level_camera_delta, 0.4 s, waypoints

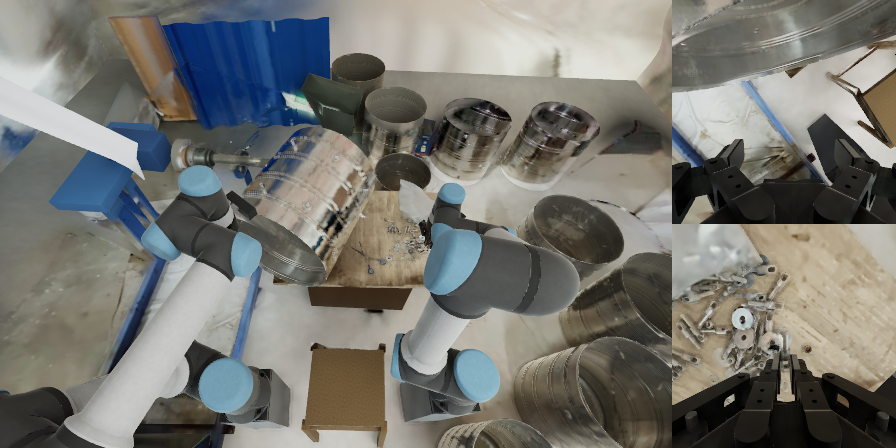R 344 997 607, 0 100 0, 61 0 -80, 9. L -286 759 440, 0 100 0, 76 0 -65, 85. Camera 1070, 0 82 57, 100 0 0

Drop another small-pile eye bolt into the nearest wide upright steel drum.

R662503365500500500491
